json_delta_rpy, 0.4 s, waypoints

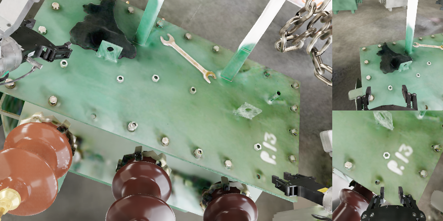R 379 -269 40, 44 24 -86, 47 -88 0, 32. L 463 335 149, 79 -21 -58, -26 -97 0, 70. Camera 93 223 698, 47 -22 -86, 18 -92 34

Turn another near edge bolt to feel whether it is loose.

{"right": {"position": {"x": -2.9, "y": -30.0, "z": -1.1}, "rotation": {"roll": -0.4, "pitch": 0.2, "yaw": -0.2}, "grip": 0.46}}
